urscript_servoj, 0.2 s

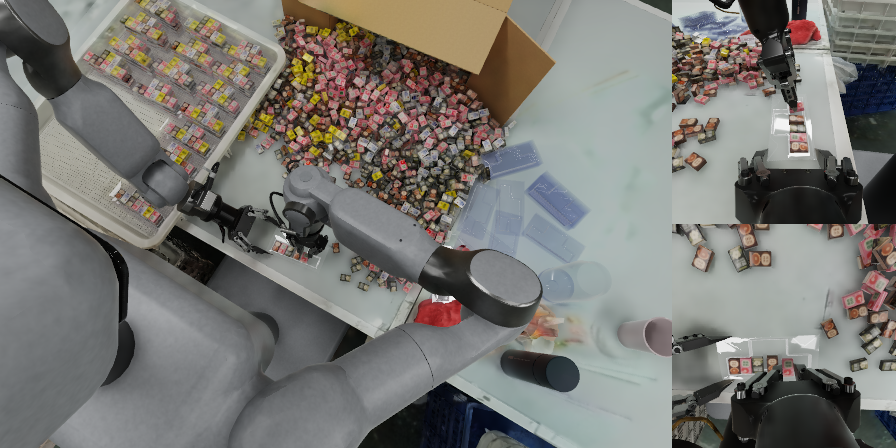R joints 10 59 -74 110 166 -18 77, 244 -51 24, -25 -4 -97, 15 -99 0, 15. L joints 151 48 -49 -117 -52 -20 -15, 239 35 9, 12 -76 -64, -99 -14 -1, 66. Camera 142 -197 1007, 20 12 -97, 51 -86 0
servoj([0.1688, 1.0256, -1.2842, 1.9197, 2.8980, -0.3192, 1.3520]) # right
rq_move(211) # right
servoj([2.6414, 0.8460, -0.8554, -2.0397, -0.9042, -0.3550, -0.2553]) # left
rq_move(64) # left

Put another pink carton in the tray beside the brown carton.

servoj([0.1714, 1.0311, -1.2880, 1.9053, 2.8980, -0.3264, 1.3475]) # right
rq_move(223) # right
rq_move(77) # left
